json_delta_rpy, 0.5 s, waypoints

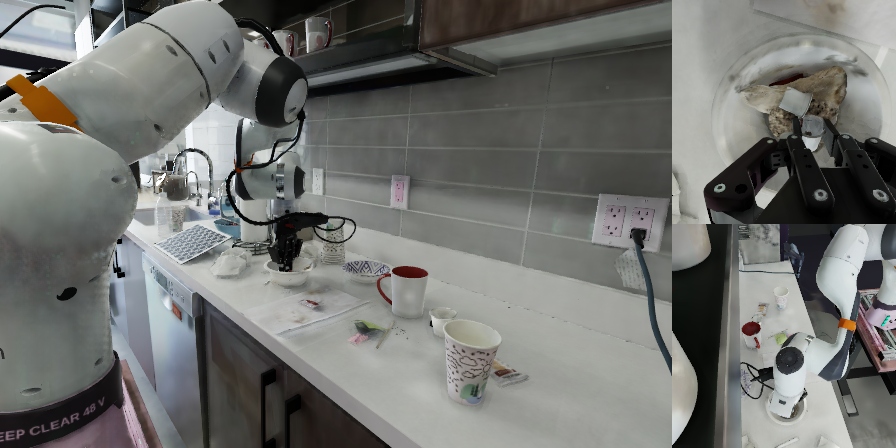R 546 436 40, -1 -2 -100, -96 -29 2, 27. Camera 15 -427 396, 63 75 -21, 77 -64 3

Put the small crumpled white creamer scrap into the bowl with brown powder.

{"arm": {"position": {"x": 2.9, "y": 7.0, "z": 3.8}, "rotation": {"roll": 1.2, "pitch": -0.7, "yaw": 1.6}, "grip": 0.29}}
